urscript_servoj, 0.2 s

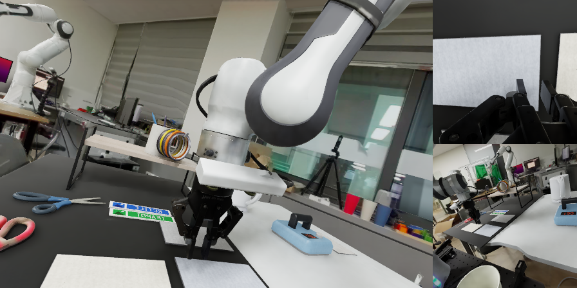R joints 7 15 17 -148 -24 159 55, 381 192 67, 0 -8 -100, 14 99 -8, 25. Camera 50 397 264, 88 -47 0, -44 -84 30
servoj([0.1308, 0.2683, 0.2999, -2.5785, -0.4218, 2.7777, 0.9545])
rq_move(183)

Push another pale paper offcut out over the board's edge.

servoj([0.1356, 0.3194, 0.3113, -2.5321, -0.4203, 2.7772, 0.9304])
rq_move(184)
